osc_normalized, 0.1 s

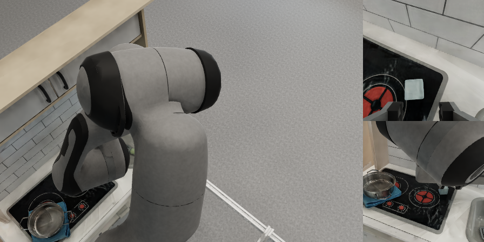R 434 -95 114, 35 19 -92, 44 -90 -2, 36. Camera -82 38 1052, 34 -39 -86, -76 -65 0

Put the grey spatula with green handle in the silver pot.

[-0.065, -0.052, -0.011, 0.037, -0.008, -0.070, 0.06]
